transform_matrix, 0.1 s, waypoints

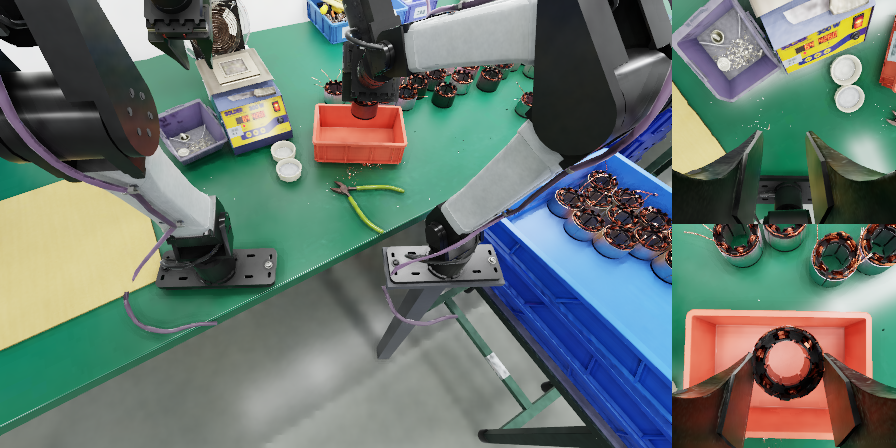R 338 -80 121, 78 -2 -63, -3 -100 0, 54. L 268 215 242, 47 1 -88, 1 -100 0, 34. Camera -253 17 544, 54 -4 -84, -4 -100 2
right matrix: 0.631 -0.031 0.776 0.338 -0.022 -1.000 -0.022 -0.080 0.776 -0.003 -0.631 0.121; gripper: 0.054
left matrix: 0.881 0.015 0.474 0.268 0.012 -1.000 0.007 0.215 0.474 -0.001 -0.881 0.242; gripper: 0.034

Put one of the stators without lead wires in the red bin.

right matrix: 0.630 -0.052 0.775 0.340 -0.019 -0.998 -0.051 -0.083 0.777 0.017 -0.630 0.117; gripper: 0.014
left matrix: 0.877 0.005 0.480 0.269 0.006 -1.000 -0.002 0.215 0.480 0.005 -0.877 0.242; gripper: 0.035
